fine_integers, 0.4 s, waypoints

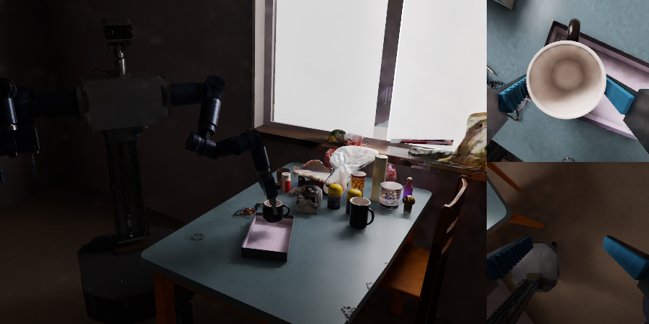R 379 -419 318, 28 2 -96, -2 -100 -3, 92. L 560 464 104, 6 24 -97, 97 -25 0, 77. Base. Camera 1916 -298 862, -85 40 -34, 42 91 0
37946,-41949,31758,-30828,356,-4404,9158,55973,46405,10414,-23522,-18216,-2954,7691,0,0,0

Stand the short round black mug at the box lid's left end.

37948,-41947,31755,-30819,358,-4409,9157,55393,46204,6776,-23551,-18203,-2716,6591,0,0,0
